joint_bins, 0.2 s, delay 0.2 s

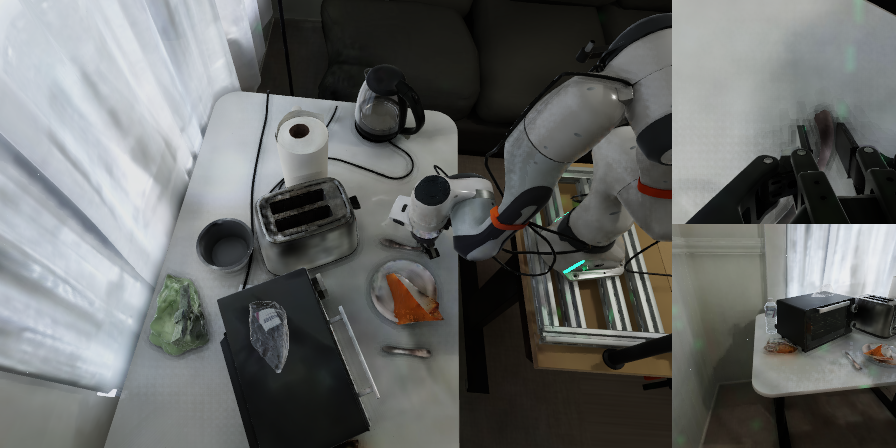R joints 22 16 -17 -152 -1 159 -16, 379 9 18, -14 -10 -99, -38 92 -4, 24. Camera 597 503 1099, 2 -45 -89, -100 -7 1

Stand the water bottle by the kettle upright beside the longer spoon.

125 114 118 133 122 115 140 176
